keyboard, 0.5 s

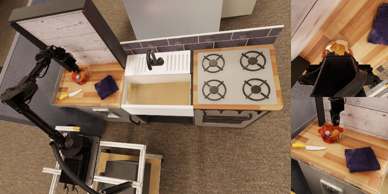R -543 625 422, 4 100 -5, 60 -7 -80, 19. Camera 700, -26 90 34, 96 28 0

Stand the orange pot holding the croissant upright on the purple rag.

> a21 f14 w13 k1 e1 l1 x1
